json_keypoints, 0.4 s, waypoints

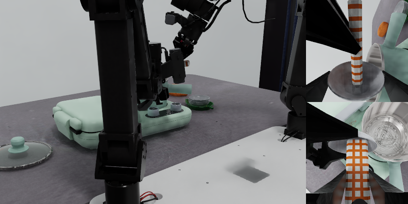R 258 -53 206, 34 33 -88, 69 -72 0, 33. L 287 -9 192, 70 -72 -2, -14 -11 -98, 78. Camera -440 593 361, 75 -61 -27, -63 -78 0
{"right": {"points": [217.2, -92.3, 311.6, 240.0, -33.3, 206.2, 276.9, -72.0, 206.1]}, "left": {"points": [202.7, 77.1, 194.4, 279.8, -13.9, 143.6, 293.4, -3.6, 239.7]}}

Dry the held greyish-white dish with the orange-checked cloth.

{"right": {"points": [210.4, -84.1, 310.4, 239.4, -28.4, 206.1, 268.1, -58.1, 206.3]}, "left": {"points": [202.8, 77.3, 194.4, 280.7, -13.1, 149.9, 292.5, -4.1, 233.7]}}
